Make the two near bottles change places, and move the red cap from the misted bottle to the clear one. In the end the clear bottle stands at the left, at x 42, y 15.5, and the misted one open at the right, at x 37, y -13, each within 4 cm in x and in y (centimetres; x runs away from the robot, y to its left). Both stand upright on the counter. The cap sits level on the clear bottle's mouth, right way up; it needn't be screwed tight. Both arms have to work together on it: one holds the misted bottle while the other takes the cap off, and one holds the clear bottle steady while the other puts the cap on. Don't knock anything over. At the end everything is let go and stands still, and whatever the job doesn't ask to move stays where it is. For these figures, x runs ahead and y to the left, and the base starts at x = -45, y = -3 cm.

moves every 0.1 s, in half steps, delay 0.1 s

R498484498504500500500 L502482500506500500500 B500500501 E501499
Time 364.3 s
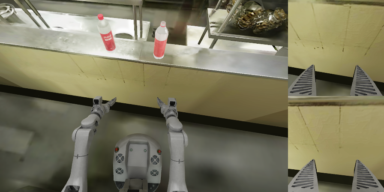C567 R541723342502564576600503495119e525664195 L428727345502567575600498498119e412665199 E500521

R494466494510500500500 L506464498510500500500
R487434486520500499500 L512430494520500499500
R479412481526500497500 L518402491528502501500
R477392475532500497500 L520384487534502501500
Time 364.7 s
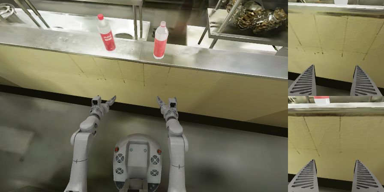C567 R539710341502554584600502496119e524665187 L430713345503556583600498498119e413666192 E500521

R475382471536500497500 L517376485536500501500
R477378469538500497500 L517370485538500500500
R477380469536500497500 L519370485538500500500
R477378471536500497500 L517370485538500500500
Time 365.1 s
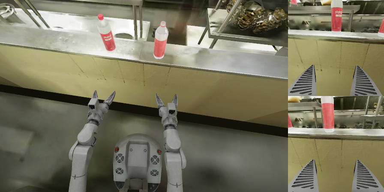C567 R534685336503531595600501496119e522665171 L434686343503532595600499497119e413666180 E500521

R477376471538500498500 L519370485538502498500
R479386473534500499500 L518378487534502501500
R481398475530500497500 L516388489532500501500
R485424483522500497500 L512416492524500501500
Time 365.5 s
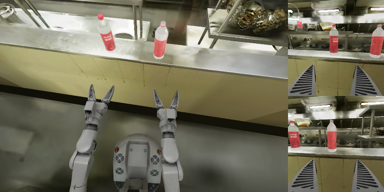C567 R530661331503507600600501497119e521664161 L438661341504507600600499496119e413666173 E500521

R489448486516500497500 L508444494516500501500
R494474492508500498500 L502472496508500500500
R498492496 L500490498
hold
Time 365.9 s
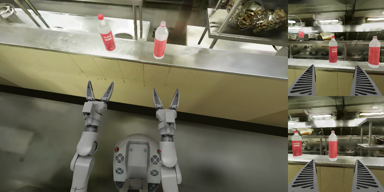C567 R529654330503500600600500497119e521663159 L439654340505500600600500495119e413666173 E500521

hold
B505501500
B510502499
B514503498
B518504498
B520505498
B521505498
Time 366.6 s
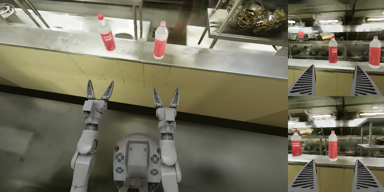C567 R529654333503500600600500497119e521663162 L439654343505500600600500495119e413666175 E500521

B522506498
B522506497
B522506497
B522506498
